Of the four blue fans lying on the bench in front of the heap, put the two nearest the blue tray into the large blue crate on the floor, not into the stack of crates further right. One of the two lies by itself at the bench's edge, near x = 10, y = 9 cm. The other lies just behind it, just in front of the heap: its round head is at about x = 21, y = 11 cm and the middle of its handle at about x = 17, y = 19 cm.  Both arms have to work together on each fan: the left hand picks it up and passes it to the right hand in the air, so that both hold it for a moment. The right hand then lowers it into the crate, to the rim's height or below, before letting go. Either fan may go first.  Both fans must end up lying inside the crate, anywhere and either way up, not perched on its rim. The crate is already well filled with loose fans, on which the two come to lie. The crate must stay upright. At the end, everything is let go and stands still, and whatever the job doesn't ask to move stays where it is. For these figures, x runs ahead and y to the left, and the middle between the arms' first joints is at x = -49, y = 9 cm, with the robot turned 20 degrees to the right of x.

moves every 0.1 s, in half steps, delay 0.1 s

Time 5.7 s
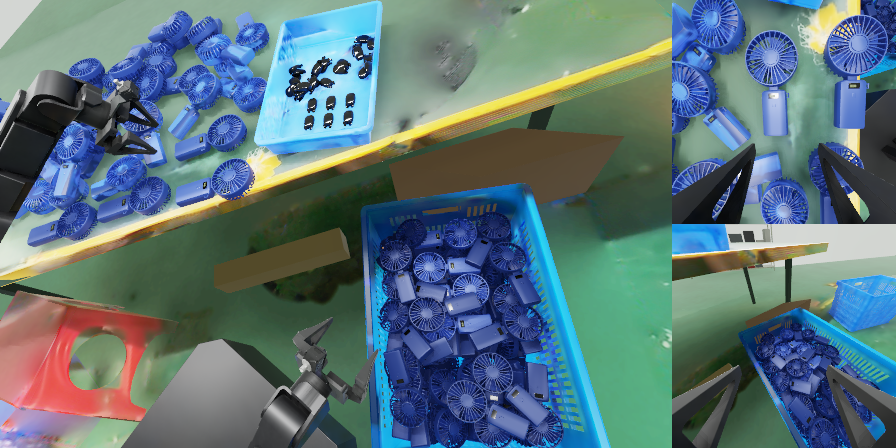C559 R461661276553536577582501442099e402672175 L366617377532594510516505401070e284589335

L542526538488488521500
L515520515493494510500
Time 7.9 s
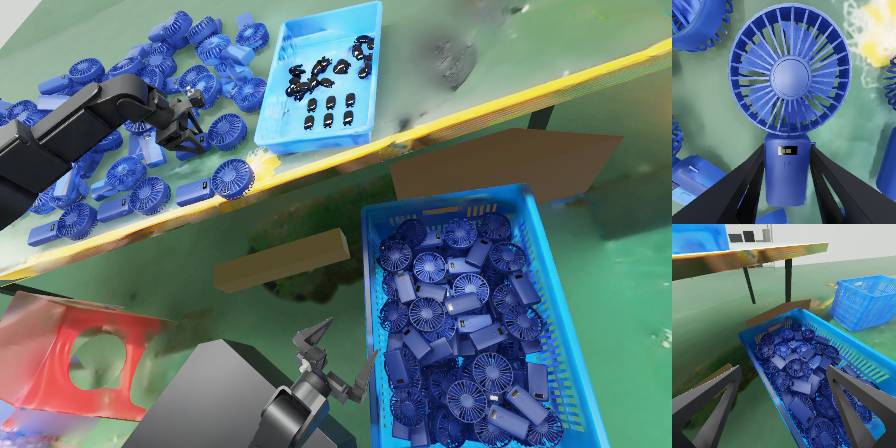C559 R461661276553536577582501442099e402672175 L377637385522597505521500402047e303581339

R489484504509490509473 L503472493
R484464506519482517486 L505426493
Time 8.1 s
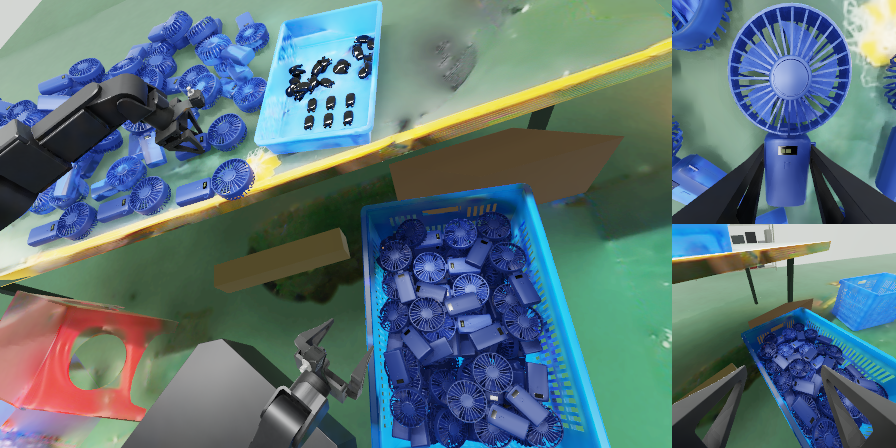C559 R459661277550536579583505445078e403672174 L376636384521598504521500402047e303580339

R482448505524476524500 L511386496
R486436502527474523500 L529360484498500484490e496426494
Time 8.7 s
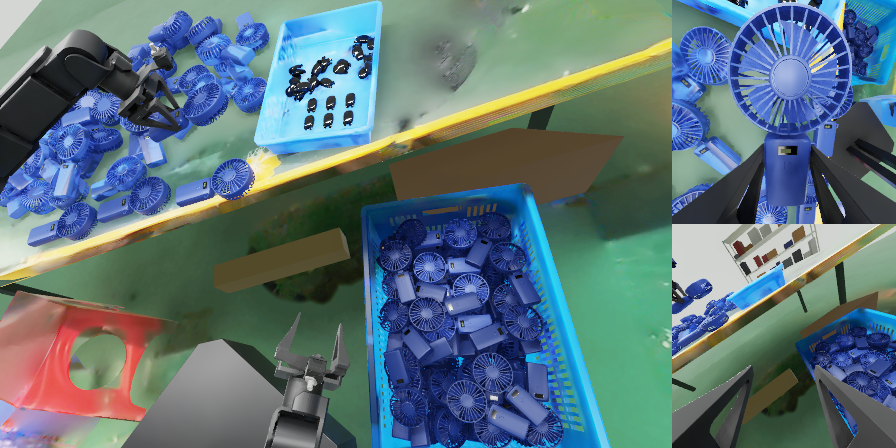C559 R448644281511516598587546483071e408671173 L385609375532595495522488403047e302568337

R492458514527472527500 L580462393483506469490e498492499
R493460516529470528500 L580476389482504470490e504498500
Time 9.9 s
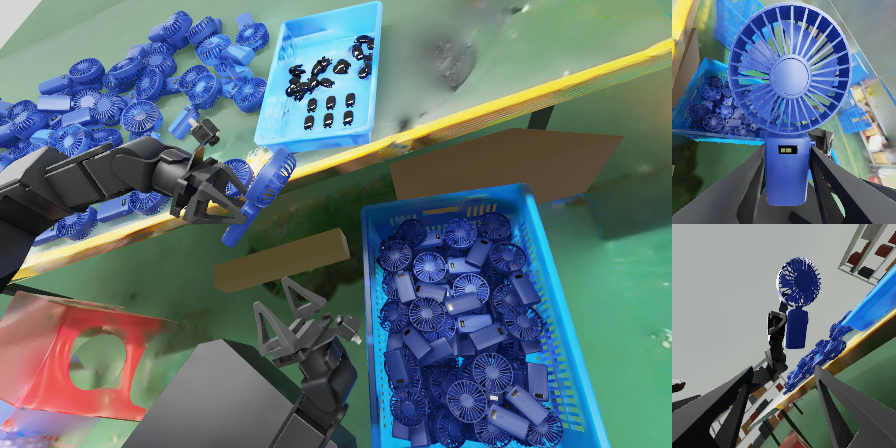C559 R437620288459440569521567571071e417670193 L436606312580549465500441419047e321590338

R489494524511484516500 L533492445490504487490e535544489
R495494511506492507500 L515490480495500491490e514528493
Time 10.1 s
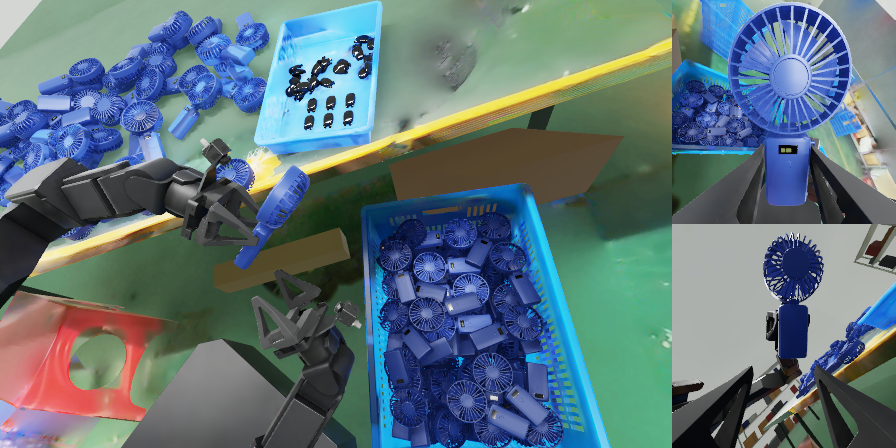C559 R436619290459433562511564576071e416670198 L441607304582543462496438421047e326594337

R495496511 L504488491496500494490
R495496507e493500512 L500490500
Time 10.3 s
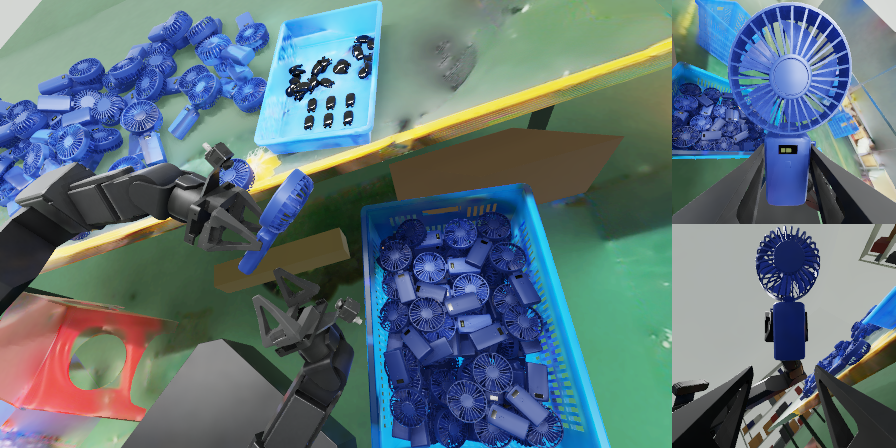C559 R436619290459432561509563577071e416670199 L442607303583541461494437422047e327597336

R497496507e493500512 L500490500
R499494506 L500490500
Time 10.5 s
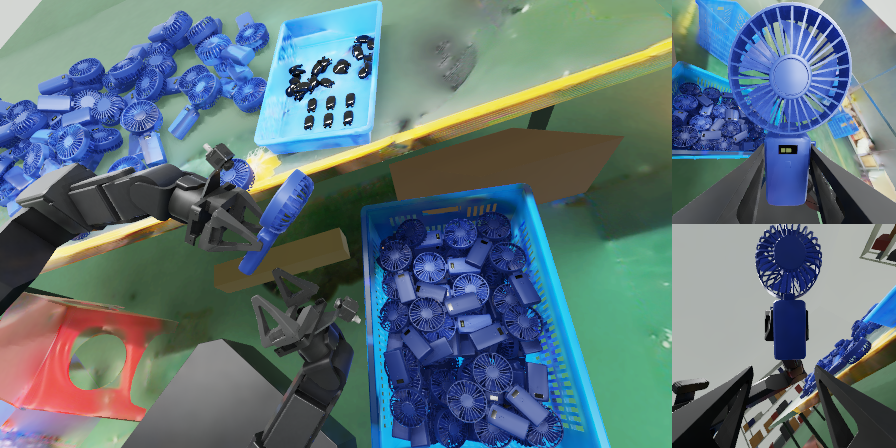C559 R435619290458432560508563577071e416670199 L442607303583541461494437422047e327597336

R502494505 L500488500
R501496503 L498490499
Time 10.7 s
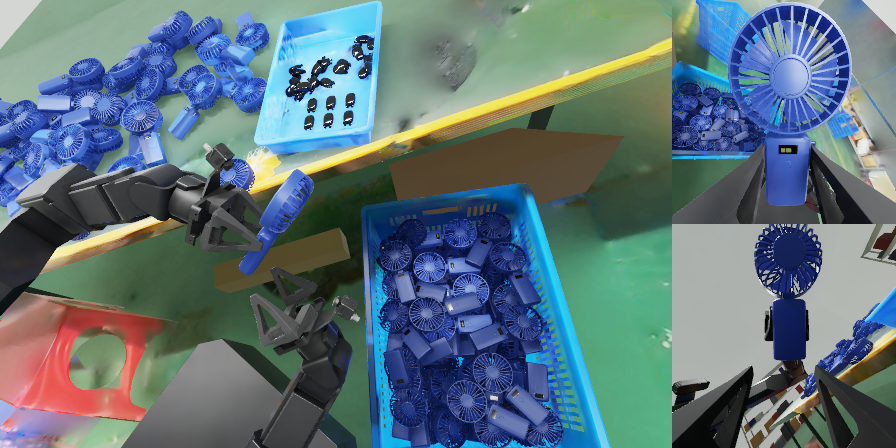C559 R435618291458432560508563577071e415670200 L442607303583541461494437422047e327597336

L498494499
L499496502
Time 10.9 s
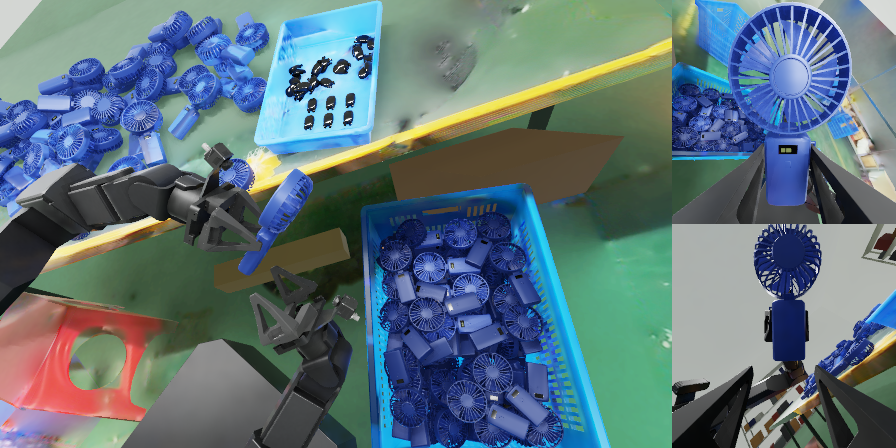C559 R435618291459431560508563577071e415670200 L442606302583540461494437422047e327597336

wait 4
R499492508
R495486517
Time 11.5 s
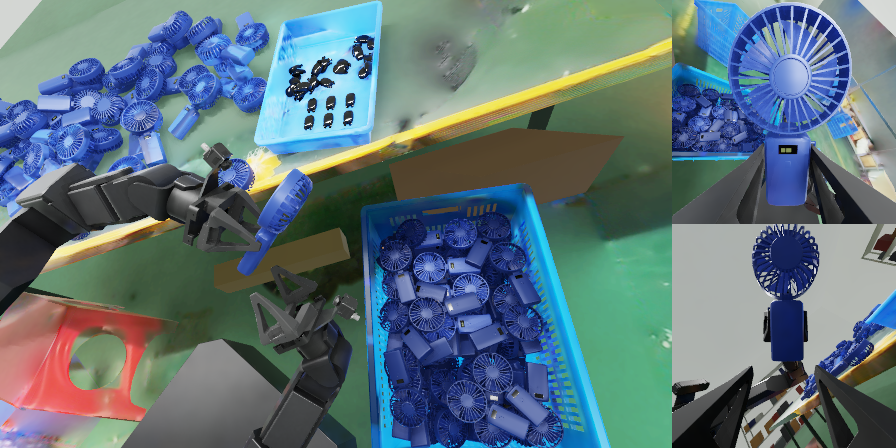C559 R435618291459432560508563577071e415670201 L442606302583540461494437422047e327597336

R487472529503500497500
R481464538
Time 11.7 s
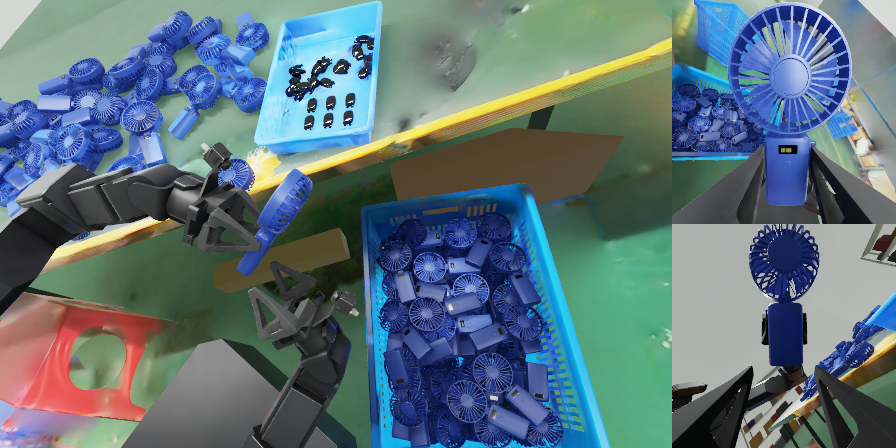C559 R435616293459432560509563577071e415670203 L442606302583540461494437422047e327597336

R479464532
R474472524503496497500
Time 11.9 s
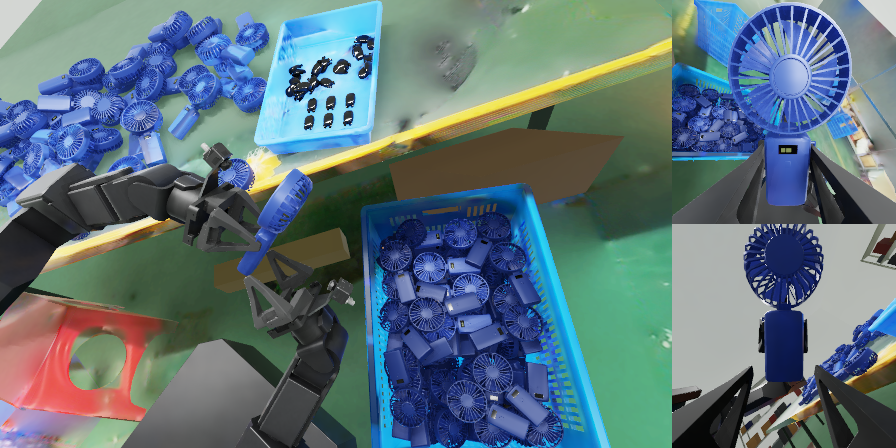C559 R435613297459431560510562578071e415669206 L442606302583540461494437422047e327597336

R478482514
R484486511
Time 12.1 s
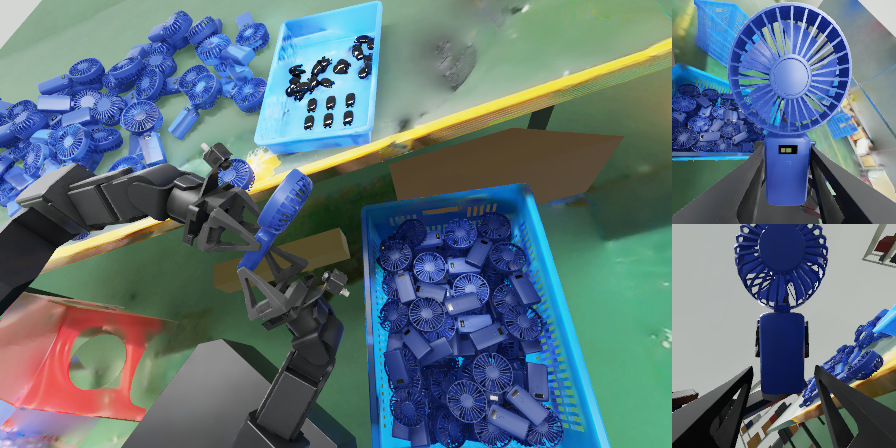C559 R433611299459431560509562578071e415669208 L442606302583540461494437422047e327597336

R489494504501498498460
R490498502500498500460e509498495
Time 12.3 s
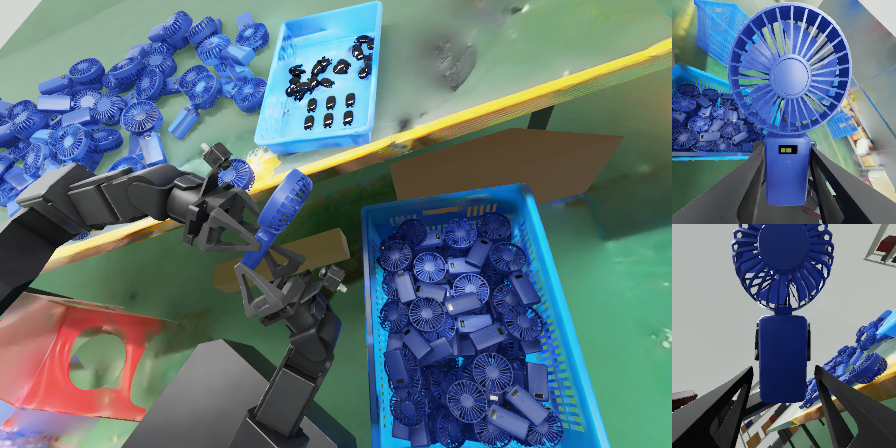C559 R433610300458431559510561578071e416668210 L442606302583540461494437422047e327597336

R491498500500498500460
R487500499499496497460
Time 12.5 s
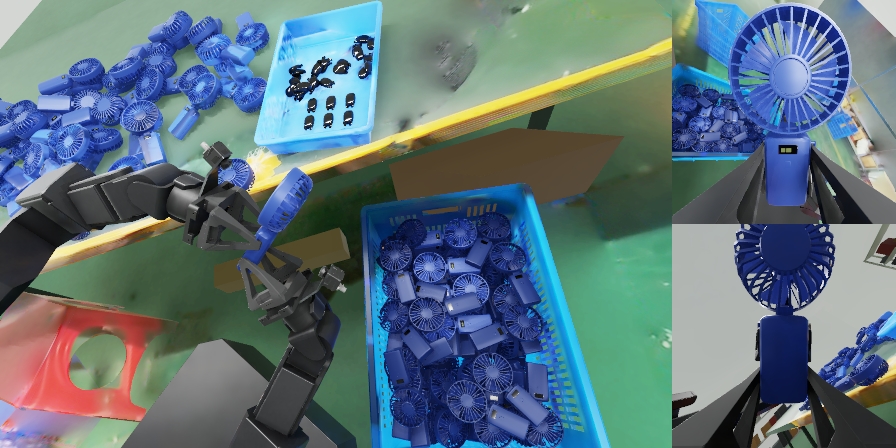C559 R433609300460430559510561579047e416668210 L443605303583540461494437422047e327597336

R487502499499496497460
R489502500499496497460
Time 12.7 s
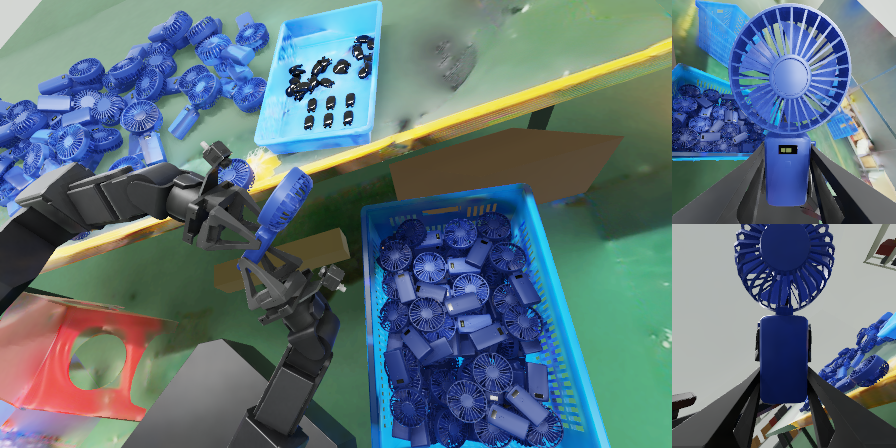C559 R433609300460430559510561579047e416668210 L443605303583540461494437422047e327597336

R488504501
R491502500
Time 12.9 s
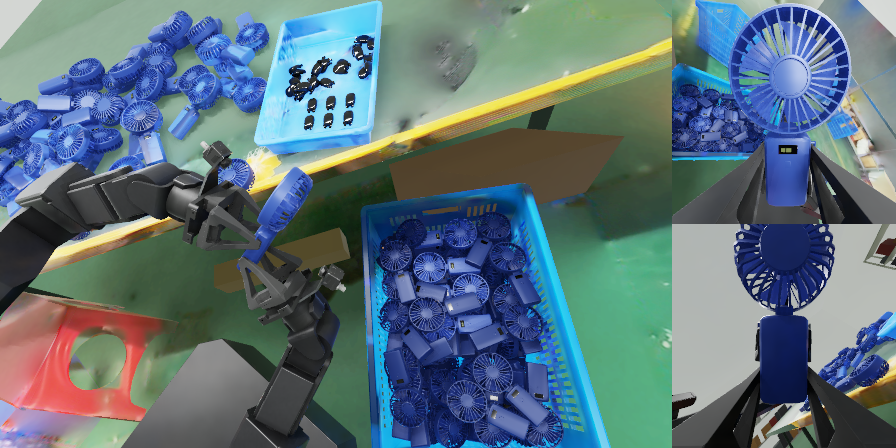C559 R433609300460430559509561578047e416668210 L442605303583540461494437422047e327597336

R491502500
R491502500
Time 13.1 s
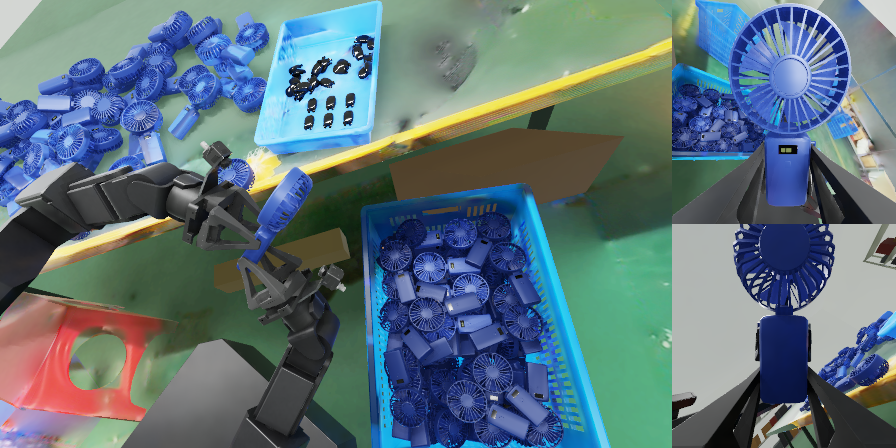C559 R432609300460430559509561578047e416668209 L442605303583540461494437422047e327597336

R491502500 L501502498500500500525
R491502500 L501502498500500500525
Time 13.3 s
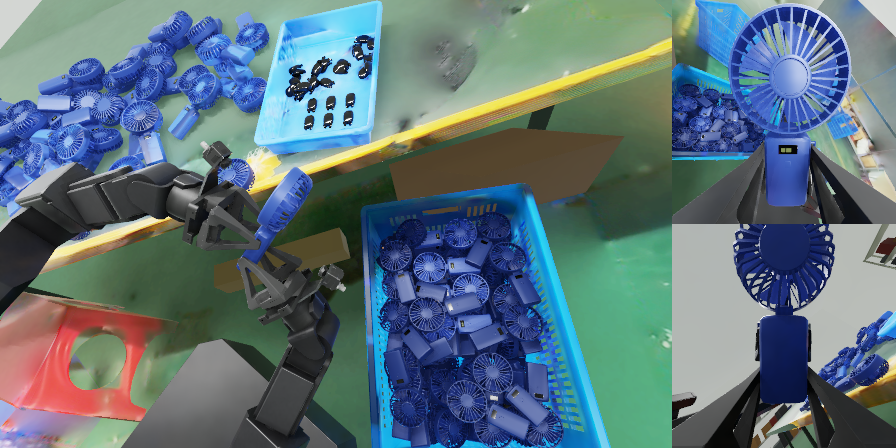C559 R432609300459430559509561578047e416668210 L442605303583540461494437422048e327597336

R493502501 L499502497500500500522
R513500495 L499504497499502502505
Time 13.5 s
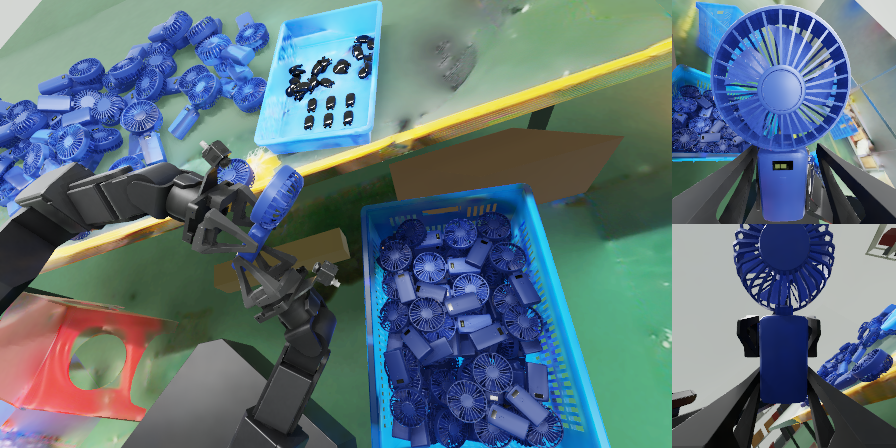C559 R430610301457432559508562578047e416668210 L443605303583539461494437422067e327597336

R511500494 L498504499
R511500496 L501504503
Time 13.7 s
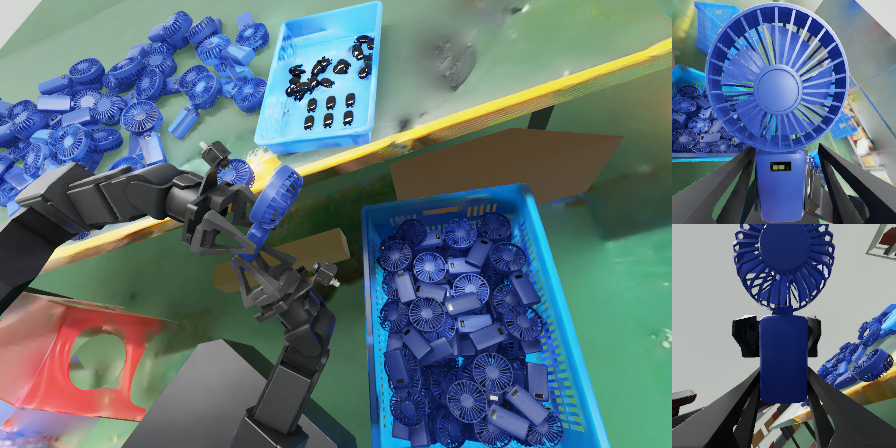C559 R430610301457432559508562578047e416668210 L442605302583539461493437422071e327597336

R508500497
R510510491491506496490 L485498509504500506500
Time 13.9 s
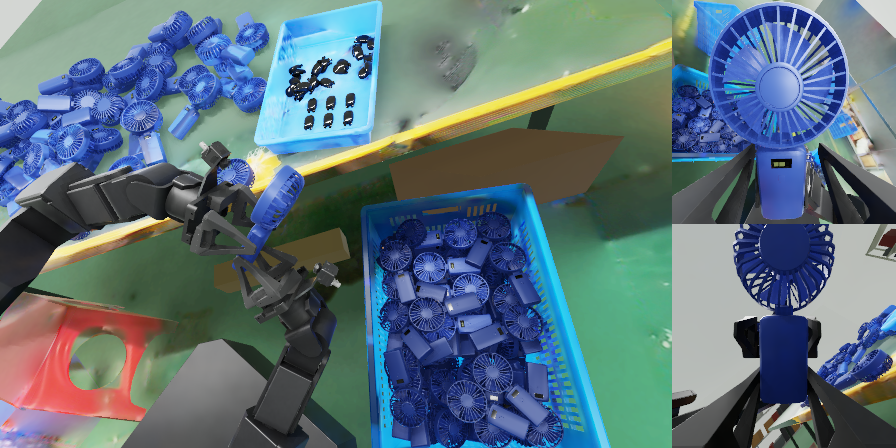C559 R430610301457431559508562578047e416668210 L442605302583539461493437422071e327597336

R515520487481508494490 L470494518510500513500
R528538466463514484490 L440480541520502520500
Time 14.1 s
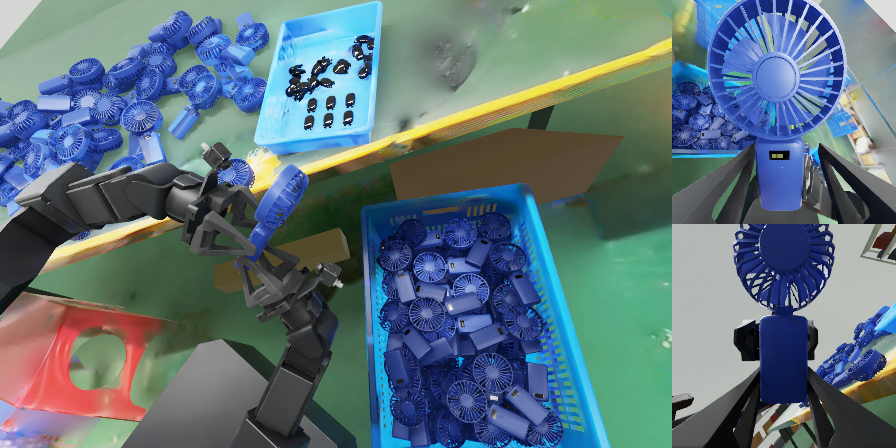C559 R432611301458434563510565575047e418668208 L441605302581543460495438422071e326595336

R536558453450518480490 L412476566525502527500
R550570437447520477490 L398480588525498527500e414446512
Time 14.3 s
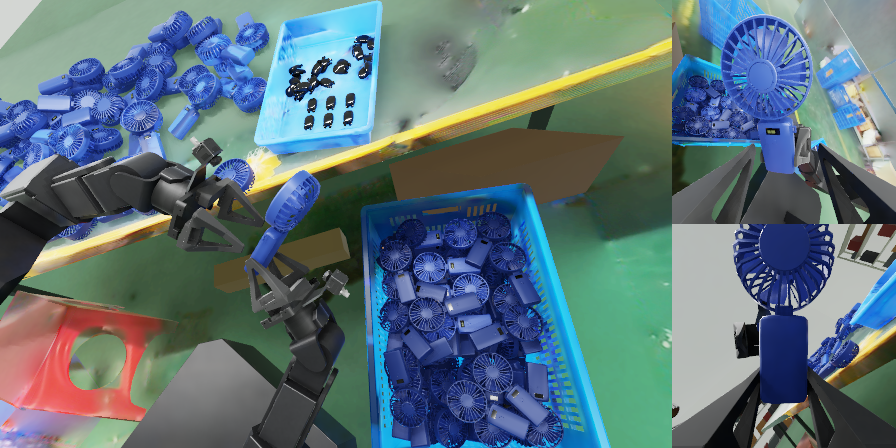C559 R435616299458448575517577562047e421668200 L435604306576552462498443418071e323590337

R552568438448520475490 L396492587525498528500e416460507
R556572444448520475490 L398504586521498527500
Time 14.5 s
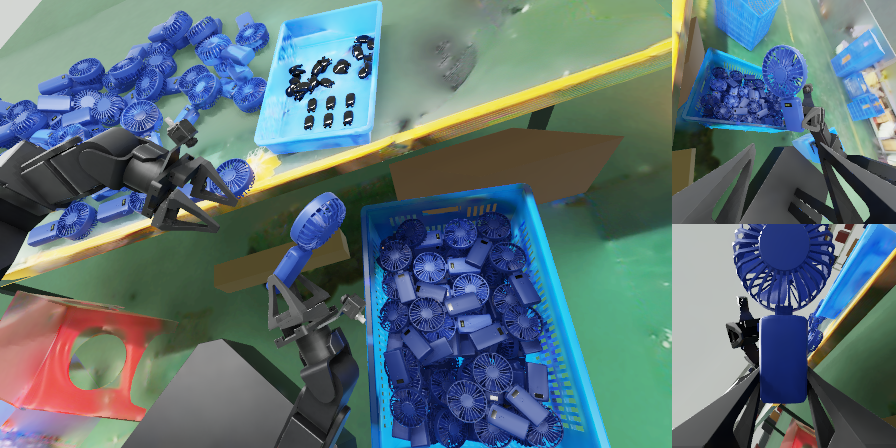C559 R441625294461469587527586543047e426667188 L424602314569564466503451413071e314584339

R557576444450518476490 L400502593524498526500
R561582446451516478490 L400510598525496527500
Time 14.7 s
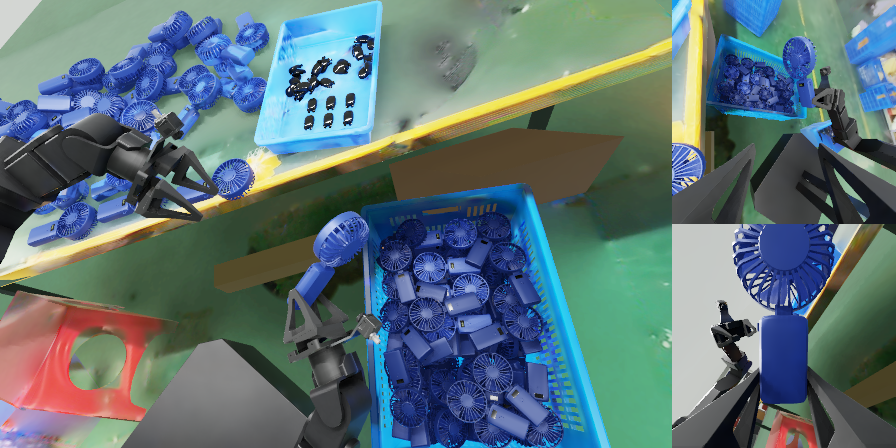C559 R448633289466490594537590523047e431664179 L414603321562573470506458409071e307581339

R563586447451516478490 L401522600523496528500
R565590448452518481490 L403536599524496530500
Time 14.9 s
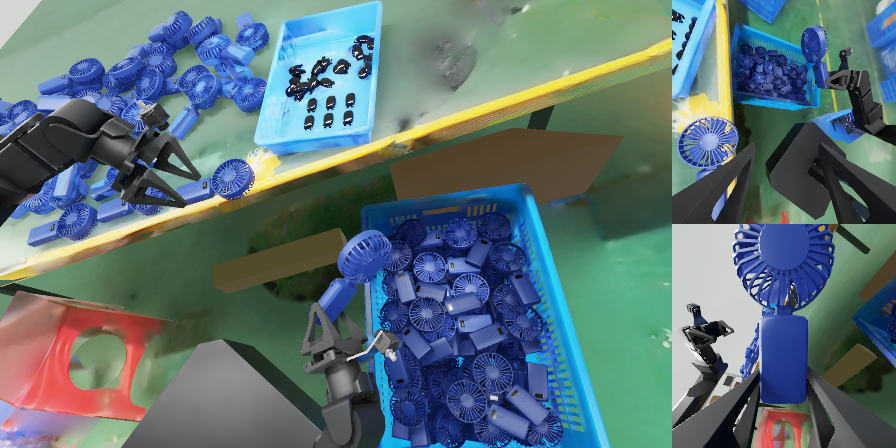C559 R453640285471506595543590508047e434661173 L406604328556579476508465407071e302578338

R562592449452516481490 L406540603526494531500
R559598452451514483490 L417552584526496535500
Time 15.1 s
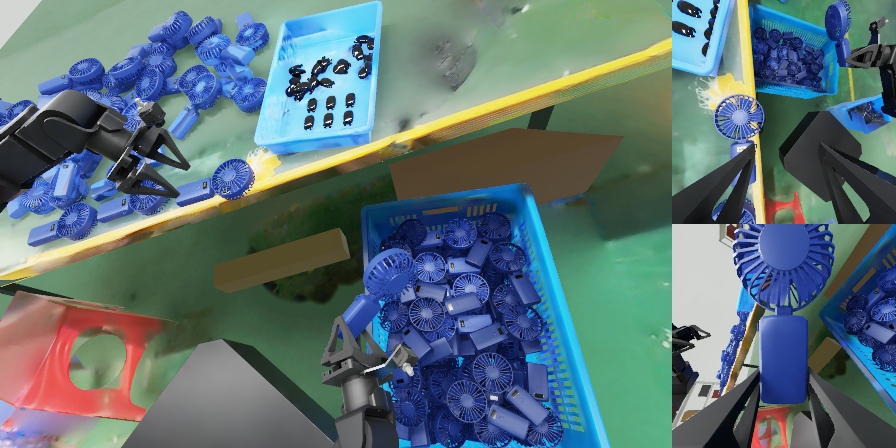C559 R463651278481529594551585484047e439657166 L395609339544588485511478403071e296575337

R560604454450514484490 L428562573528496536500
R560612454449516486490e522478490 L455554543518498528500e500466496
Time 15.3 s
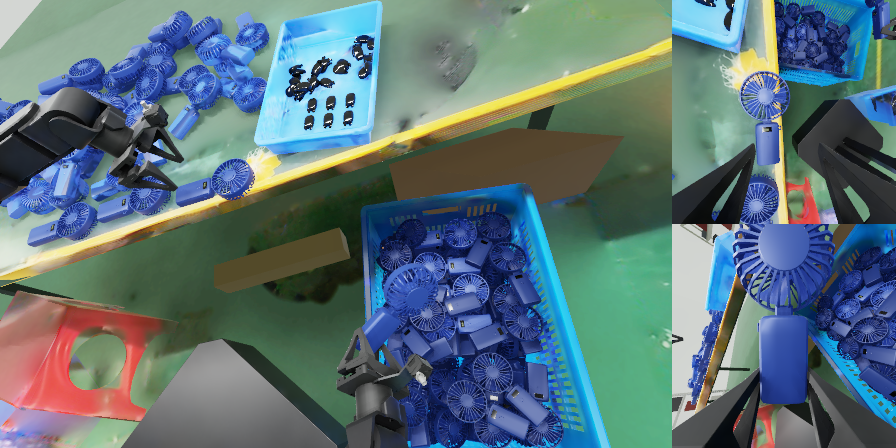C559 R468657275487541590555579472047e441654163 L388612345535593493514487402071e294574337

R559610456449516486490e522482501 L471540526513498519500e506460496
R557606460452516485490 L480514522510498511500
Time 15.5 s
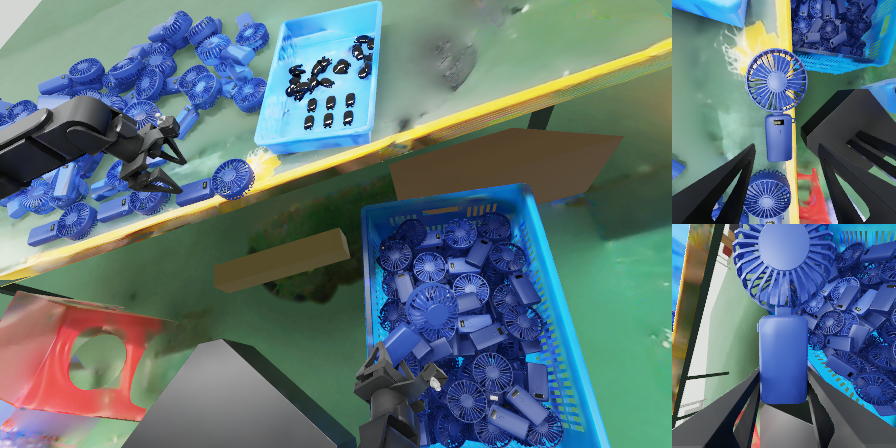C559 R477672268498562578556566449047e444651161 L384620349524597500514497401071e294571337

R562602464451514483490 L490504513
R563598467451516483490 L492502508
